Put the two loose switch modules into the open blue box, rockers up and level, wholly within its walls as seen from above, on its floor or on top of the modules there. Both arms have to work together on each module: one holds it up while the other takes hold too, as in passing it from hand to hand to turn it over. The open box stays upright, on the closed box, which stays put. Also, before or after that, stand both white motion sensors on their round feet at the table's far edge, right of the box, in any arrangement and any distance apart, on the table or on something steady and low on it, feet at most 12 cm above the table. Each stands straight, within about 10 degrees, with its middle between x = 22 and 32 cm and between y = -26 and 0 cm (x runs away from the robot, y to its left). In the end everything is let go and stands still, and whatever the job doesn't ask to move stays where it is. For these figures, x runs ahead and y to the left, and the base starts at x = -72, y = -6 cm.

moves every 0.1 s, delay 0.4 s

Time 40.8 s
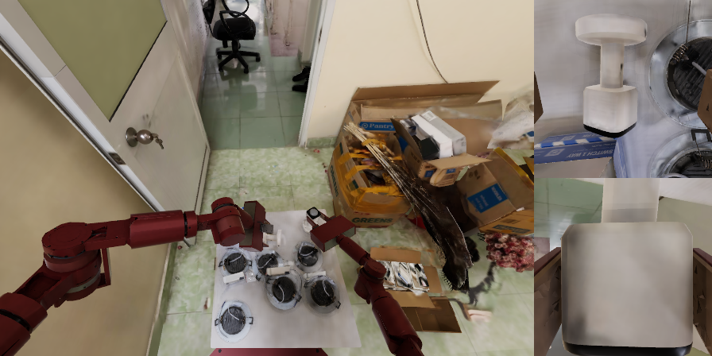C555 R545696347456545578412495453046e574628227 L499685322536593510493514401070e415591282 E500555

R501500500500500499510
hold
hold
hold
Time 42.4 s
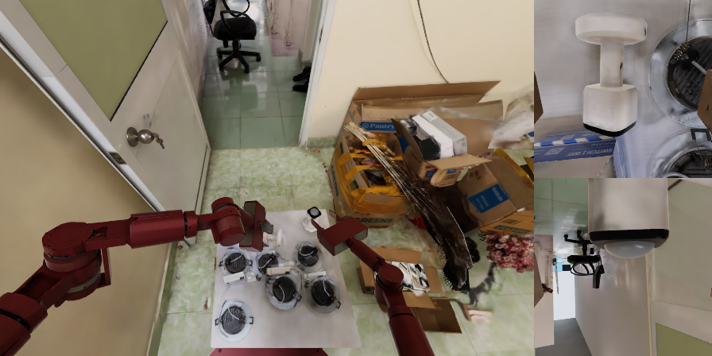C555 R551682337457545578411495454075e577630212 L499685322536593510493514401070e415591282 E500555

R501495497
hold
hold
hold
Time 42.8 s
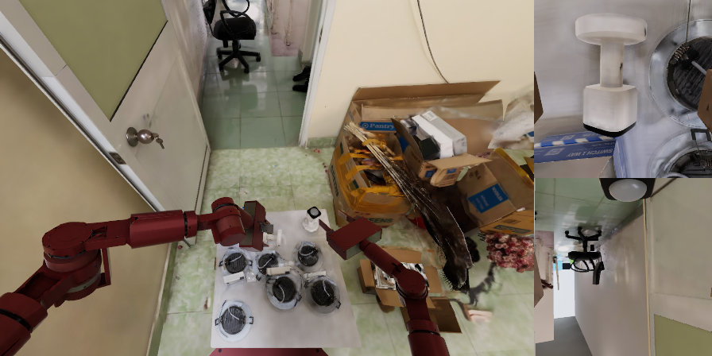C555 R554671332457546578411496454075e579630205 L499685322536593510493514401070e415591282 E500555

L490500501500499500500 B499496494
L480500502500498500500 B498492488
L476500503500497501500 B496488483
L477500503 B495485483
L477500503500498500500 B495484480
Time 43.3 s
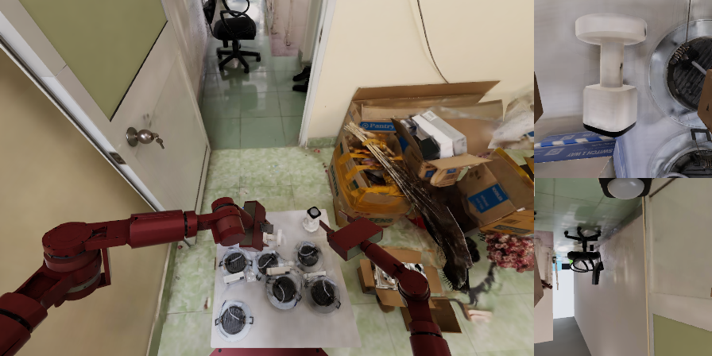C555 R554671332457546578411496454075e579630203 L497686322536593510494513401070e413591283 E500555

L477500502500497500500 B495483480
L477501502501497500500 B495483480
L477500502501497500500 B494483480
L476500501 B494483480
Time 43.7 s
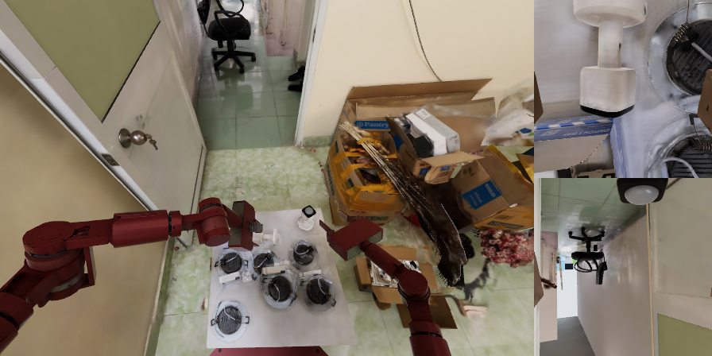C555 R559676330458546578411496455075e582635202 L493691322535593511496513401070e409596282 E500555

L477500501500498500500e479506493 B494483480
L477500501499497500500e479506492 B495484480
L477502499499497500500 B495484480
L476501500500497500500 B495484480
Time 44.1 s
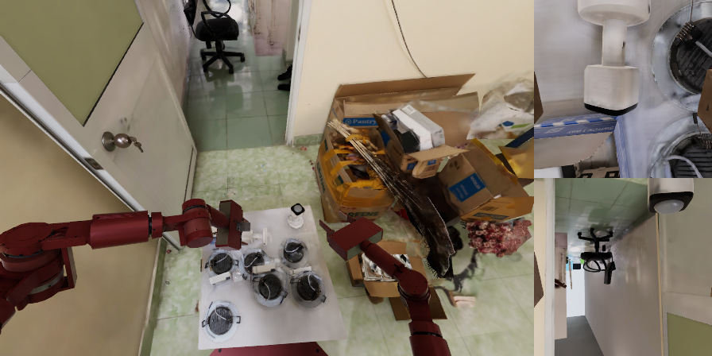C555 R559674328458546578411496455075e583633200 L483688320534593513500514401070e400594279 E500555

L477500500500497500500 B494483480
L477500499500497500500 B494483480
L477501499500497500500 B494483480
L477500500 B495483480
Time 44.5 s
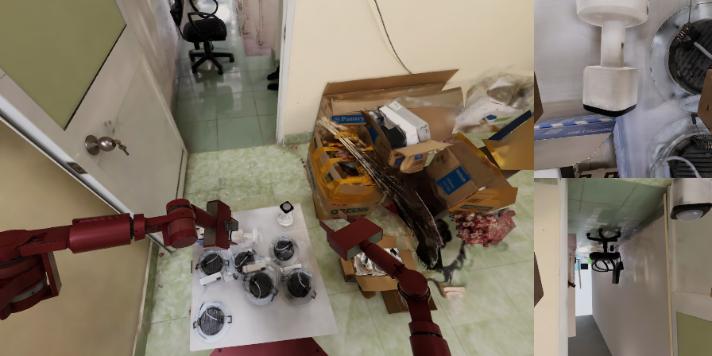C555 R554675329458546578411496455075e577634200 L468689321534593514504513401070e385596277 E500555

L477500499500498500500 B495483479
L477500498500497500500 B495483480
L476501498500497500500 B495484480
L477501499500497500500 B494484480
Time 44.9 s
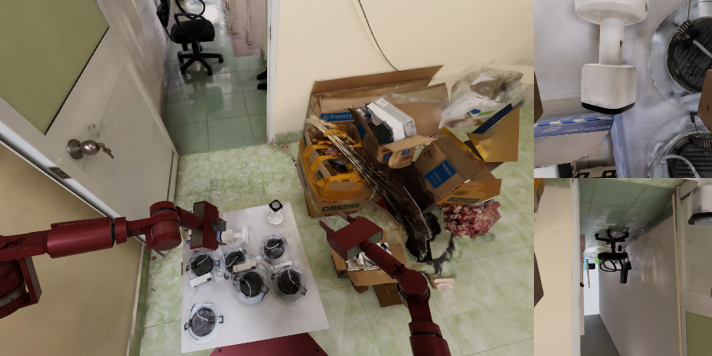C555 R559673334458546579411496455075e581633206 L463688327533593515507513401070e381595281 E500555

L477500498500497500500 B494484480
L477500498500497501500 B494483480
L477501498500497501500e484503487 B495483480
L477501497500497500500e484503485 B495483480
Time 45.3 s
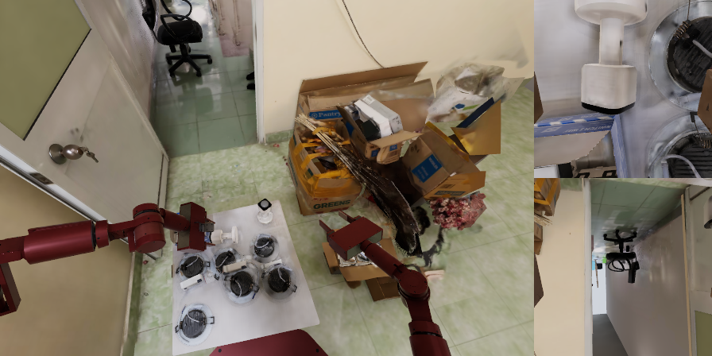C555 R555675328458546578411496455075e579634200 L450690319533593516511513402070e370596270 E500555

L477501496 B495483479
L477500497500498500500 B495483480
L477500496500497500500 B495483480
L477500496500497500500 B495483480
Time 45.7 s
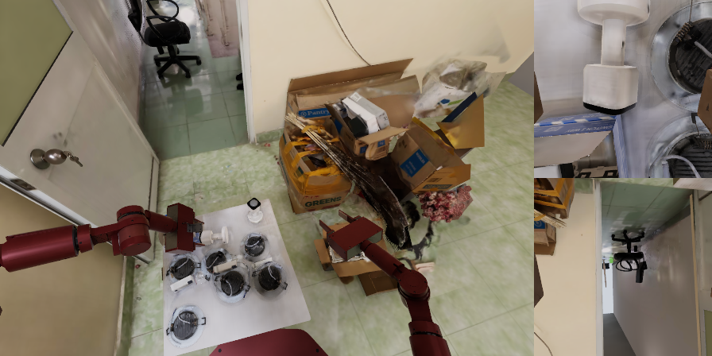C555 R554674328458546578411496454075e578634200 L439689318532593518517513402070e363595265 E500555

L477500496500497500500 B495484480
L477500496500497500500 B494484480
L478501495500497500500 B494484479
L478501495 B494483479
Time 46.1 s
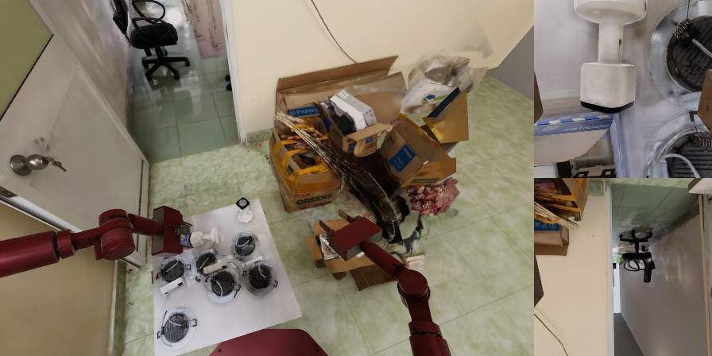C555 R556674330458546579411496455075e579633201 L431689319531593519519513403070e357594263 E500555

L477500495500498500500 B495483480
L477500495500497500500 B495483480
L487500497 B496487486
L497500499 B498492491
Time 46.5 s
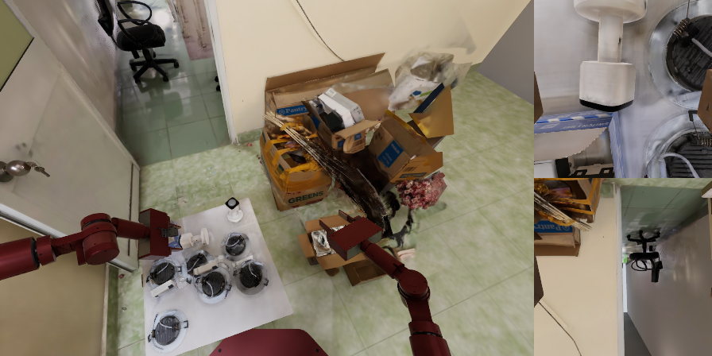C555 R553675328459546579411496455075e575634200 L418689317530593520522514403070e348593258 E500555

Le501504497
hold
hold
hold
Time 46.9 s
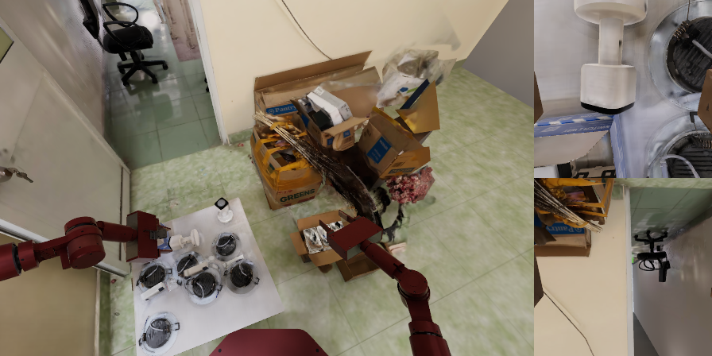C555 R555673328458546578411496454075e579632200 L415688313530593521526514404070e347590251 E500555

hold
L501504503498500500474
L502507506497500499474
L505514513495501498492
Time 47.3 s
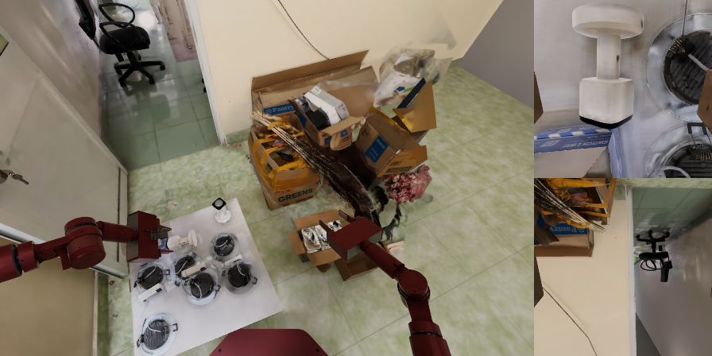C555 R556677327457546578411496454075e580636199 L416692311530593521526513404070e349595249 E500555

L506520518492501497500
L508521517492501497500
L508521513494501498500
L506520506497500499500
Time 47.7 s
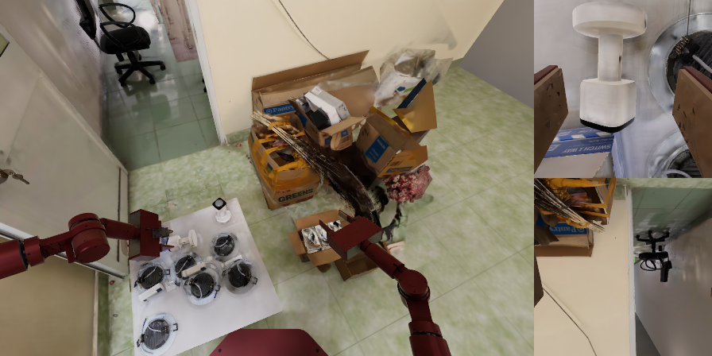C555 R556677327457546578411496454075e580636199 L416695314531593517525509404046e353596253 E500555

L504519502
L502520500
L503519499
L503519499
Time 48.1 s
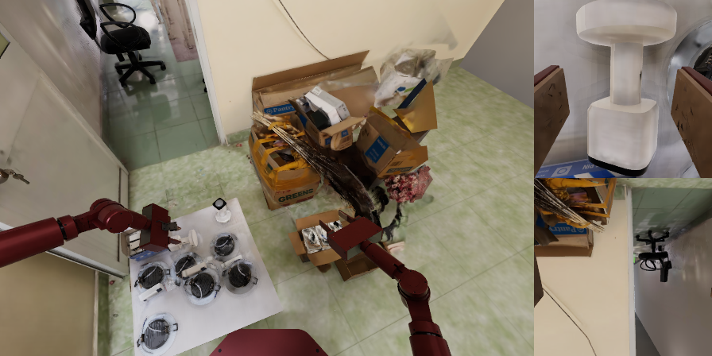C555 R556677327458546578411496454075e580636199 L419704321534594509524500403045e363599261 E500555

L503520499
L503517499
L502514499
L502508499499500499465
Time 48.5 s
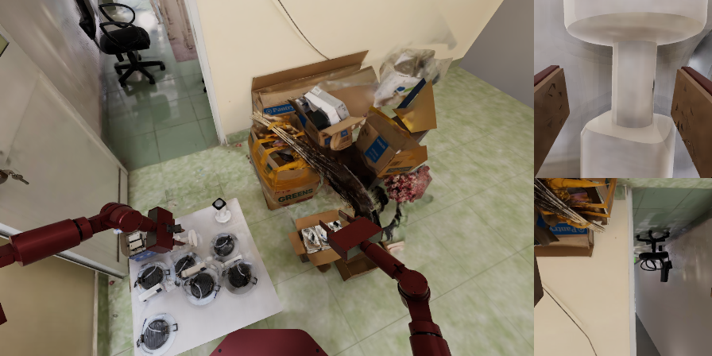C555 R556677327457546578411496454075e580636199 L420712321534594509524500403045e369603262 E500555

L502503499499500499465
L501501499500500500488
L501500499500500500488
L500500499500500500488
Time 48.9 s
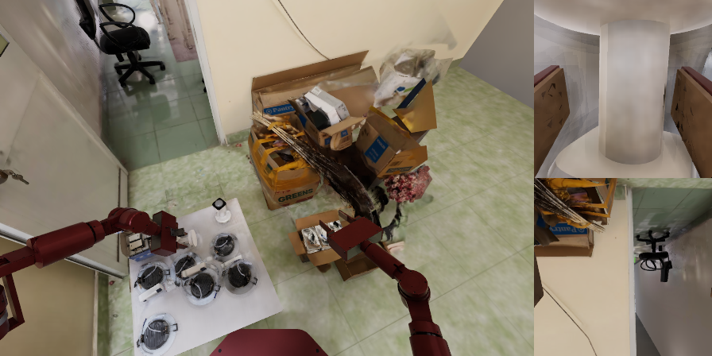C555 R556677327457546578411496454075e580636199 L420718321534594508524500403022e373606262 E500555

hold
L501498500
L502496500
L504486501
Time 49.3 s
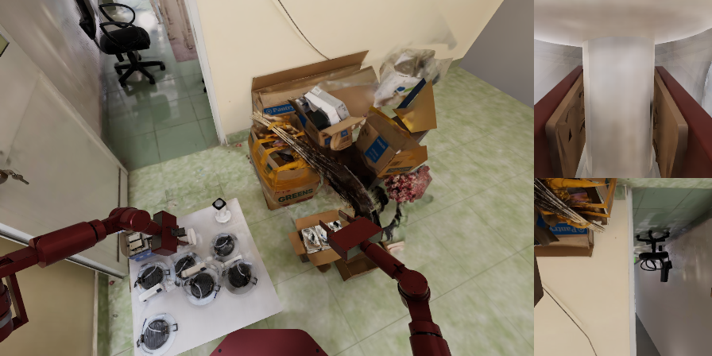C555 R556677327457546578411496454075e580636199 L420718321534594508524500403022e374607262 E500555

L507476502
L508472504e487491499
L508470505501502502490e488492499
L506478505505506507490
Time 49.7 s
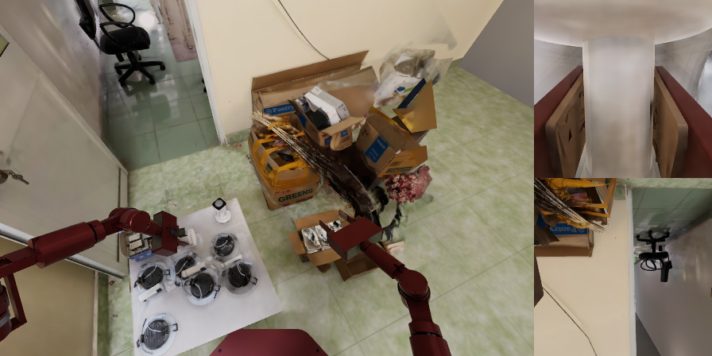C555 R556677327457546578411496454075e580636199 L422716320535593508524499403022e372606262 E500555

L503488506509510511490
L501495508513516516490
L499499509515519520490
L500500510516521522490
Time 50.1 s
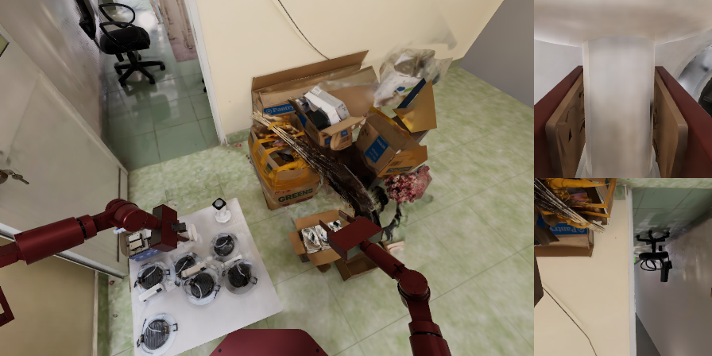C555 R556677327457546578411496454075e580636199 L425705322530595509521503402022e369602263 E500555

L500500511517522523490
L501499511517523523490
L501499511517522523490
L502500510517521522490
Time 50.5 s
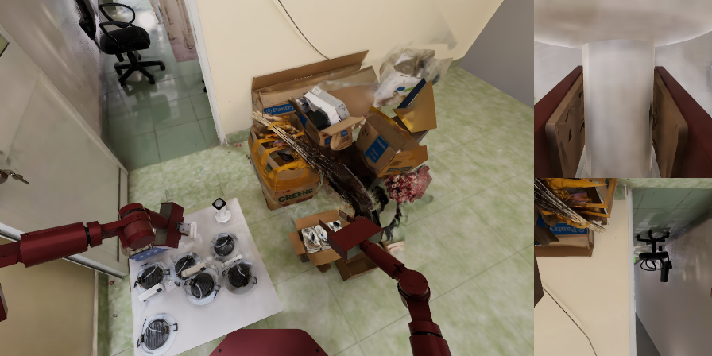C555 R556677327457546578411496454075e580636199 L424704326508597525491525404022e371601265 E500555

L503500510517522523490
L502499510517521522490
L502499510517522522490
L502500509517522523490
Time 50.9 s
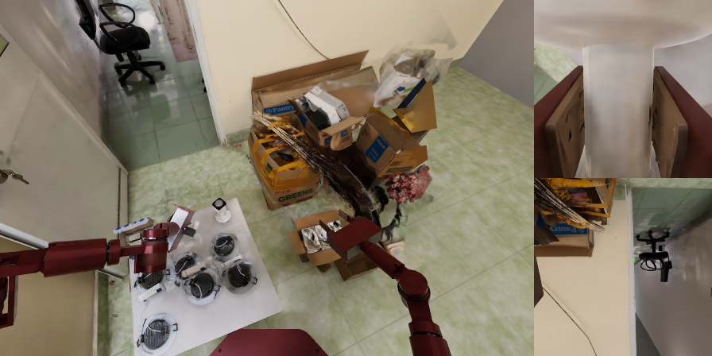C555 R556677327457546578411496454075e580636199 L424703331488586550449538423022e378605266 E500555

L503500509517521523490
L504503508516521522490
L503507508516521522490e517519485
L503512506513517518490e520521483
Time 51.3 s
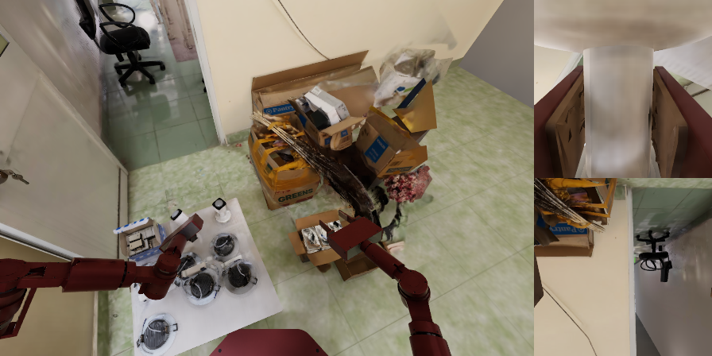C555 R556677327457546578411496454075e580636199 L425703336482564575416530454022e385611263 E500555

L504516502509513513490
L503513500505509508490
L501508500503504504490
L503505498
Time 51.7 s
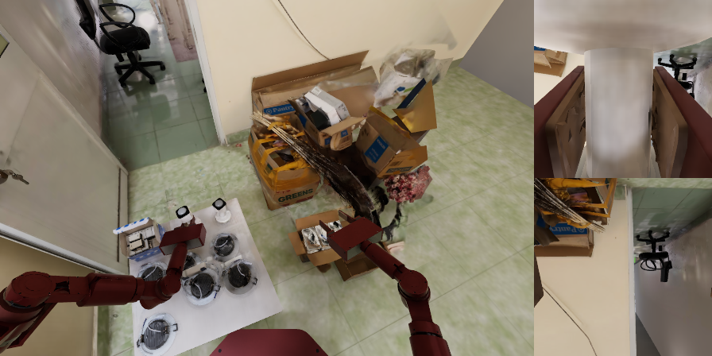C555 R556677327457546578411496454075e580636199 L425706340490539591401508486022e393618259 E500555

L502502498
hold
hold
hold
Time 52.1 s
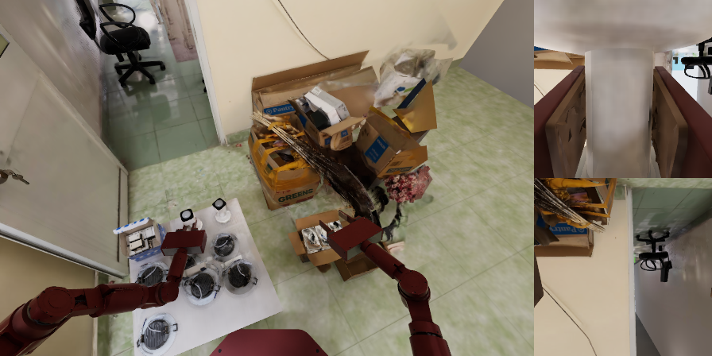C555 R556677327457546578411496454075e580636199 L426709340494533594400500494022e399622254 E500555

L500502500
L500503500
L500506500
L501509499
L501509499
L501507499
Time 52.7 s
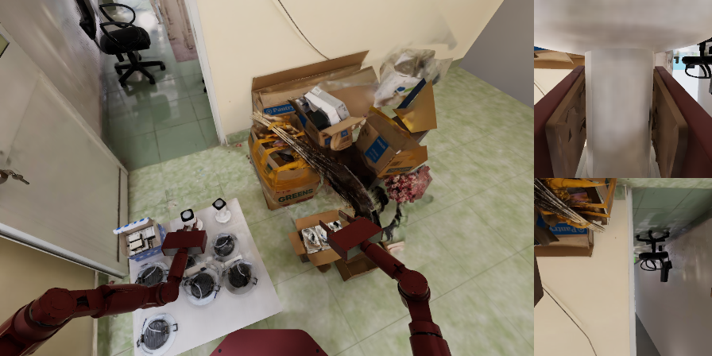C555 R556677327457546578411496454075e580636199 L426710340495533594400500494022e400623253 E500555

L501504499499500500540
L500502499499500500540
L500500500500500500530
L500500500500500500512
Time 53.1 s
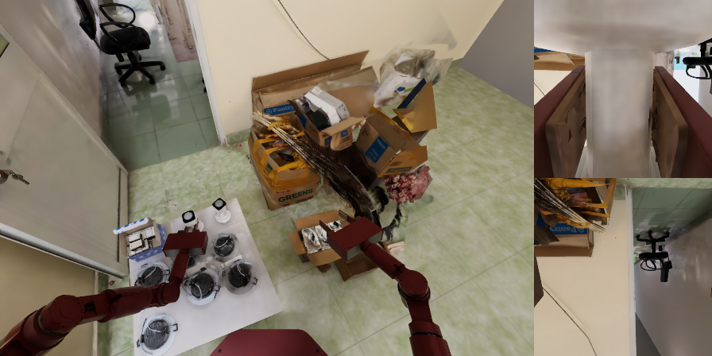C555 R556677327457546578411496454075e580636199 L426713340495533594400500494022e403625251 E500555

hold
hold
L501495494
L501491488
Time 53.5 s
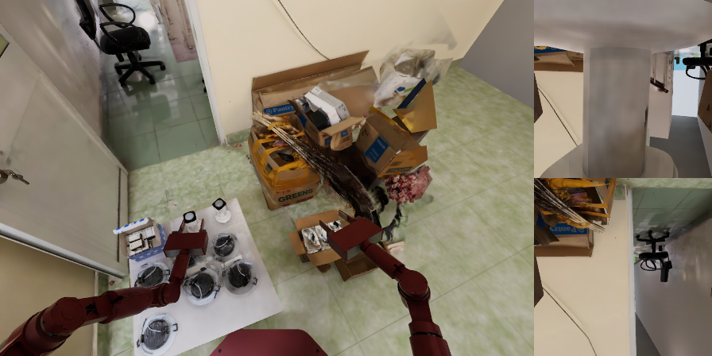C555 R556677327457546578411496454075e580636199 L426713340495533594400500494073e404625251 E500555

L501482480
L500474474
L499467476
L501462477
